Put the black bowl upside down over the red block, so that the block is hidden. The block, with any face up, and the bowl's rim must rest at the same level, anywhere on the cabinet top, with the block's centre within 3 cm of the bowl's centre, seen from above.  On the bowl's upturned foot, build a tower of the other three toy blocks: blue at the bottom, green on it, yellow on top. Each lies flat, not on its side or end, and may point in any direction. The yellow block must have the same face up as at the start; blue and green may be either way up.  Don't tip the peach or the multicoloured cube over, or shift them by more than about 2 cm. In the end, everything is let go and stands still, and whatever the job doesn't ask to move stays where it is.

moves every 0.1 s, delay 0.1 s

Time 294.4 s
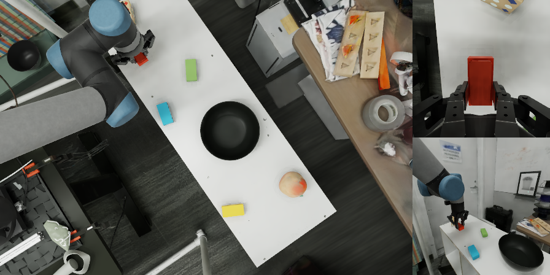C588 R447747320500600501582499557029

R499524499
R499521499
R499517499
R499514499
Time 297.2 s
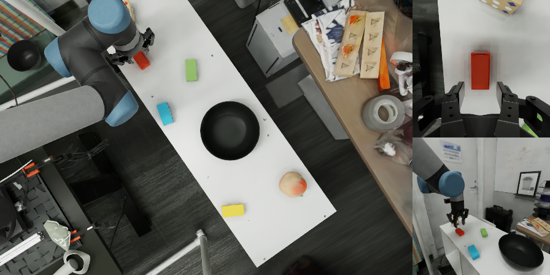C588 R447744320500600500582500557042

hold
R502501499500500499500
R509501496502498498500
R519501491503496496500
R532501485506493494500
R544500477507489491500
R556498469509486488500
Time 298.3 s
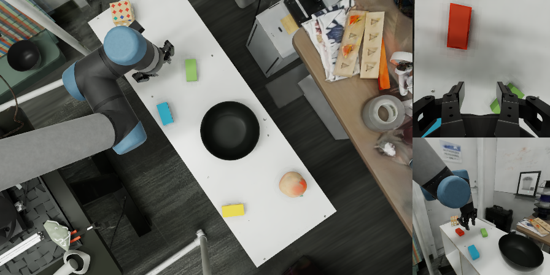C588 R466743310514598512570482569042

R581482424503478471500
R578478417499477469500
R573474411496478468500
R567471407492479467500
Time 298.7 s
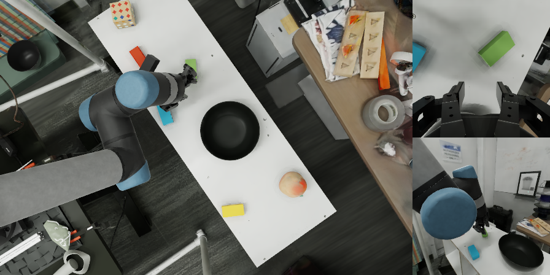C588 R486738293533592520550465579042

R559469405489480467500
R550467405487482467500
R542467408485484469500
R533468414483486472500
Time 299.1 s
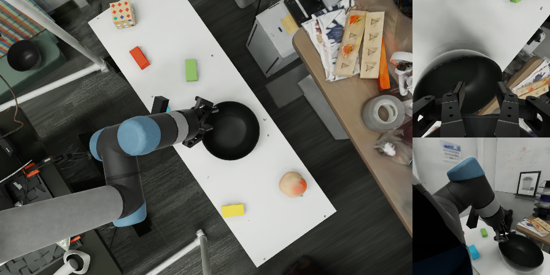C588 R502731270554581521525461589042

R525471422483488475500
R518474432484491479500
R512479445486493483500
R507485460490495488500
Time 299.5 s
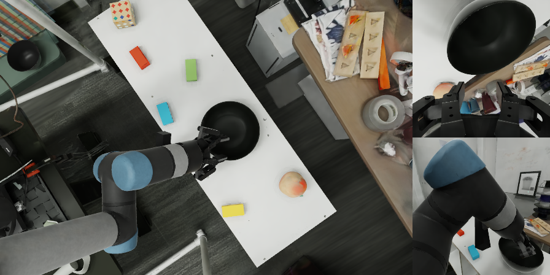C588 R509723251569570517508470595042

R503491474493497492500
R501495485496498496500
R500498492498499498500
R499500496
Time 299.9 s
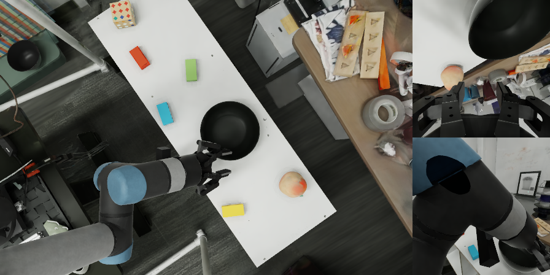C588 R510720244574565514502476597042

R499501498
R498501499
R498501500
hold
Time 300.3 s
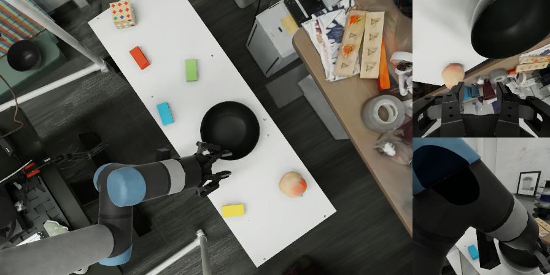C588 R510720243575565514502477597042

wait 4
R501506500
R501512500
R501518500
R502522501
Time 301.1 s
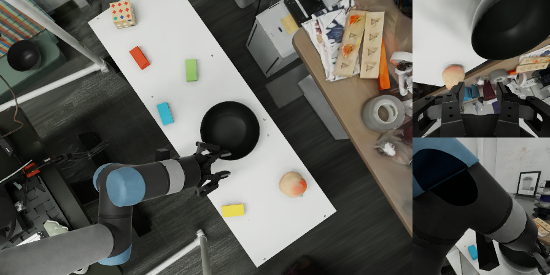C588 R510721243574565514502477597042

R502524501
R502523501
R502524501
R502525501
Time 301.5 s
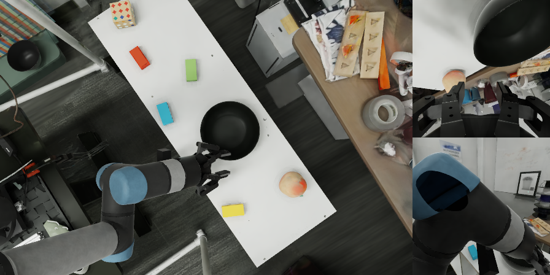C588 R510726243574565514502477597042

R502525501
R502526501
R502526502
R502524502
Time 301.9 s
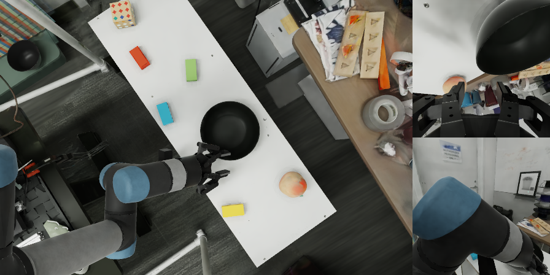C588 R510732243574565514502477597042

R504524503
R505524504
R507524504
R507524505
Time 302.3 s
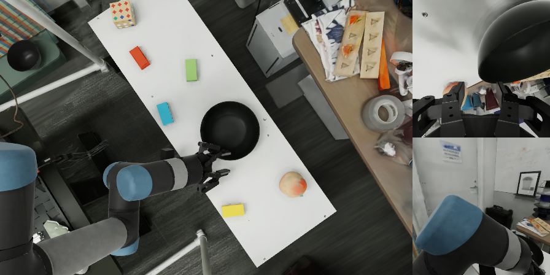C588 R511737244574565514502477597042

R507523505
R507522505
R506518504
R505516504
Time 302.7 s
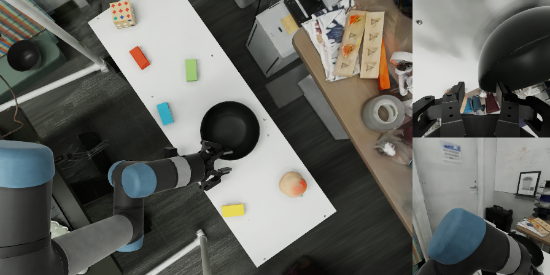C588 R513742244574565514502477597042

R504515504
R503511503
R502508502
R502506502500500500460
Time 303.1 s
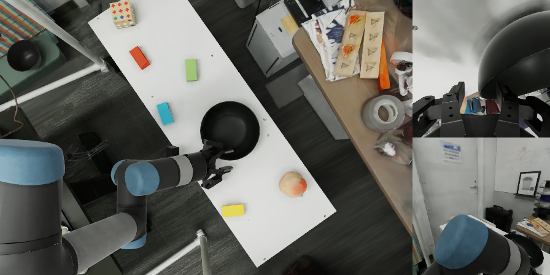C588 R513745245574565514502477597042

R501504501500500500460
R501503501500500500460
R501502501
R501502501500500500471
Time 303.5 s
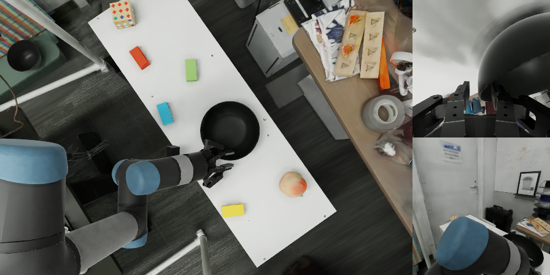C588 R514746245575565514502477597022

R500501500500500500485
R500500500500500500492
R500499500500500500492
R500499500500500500492
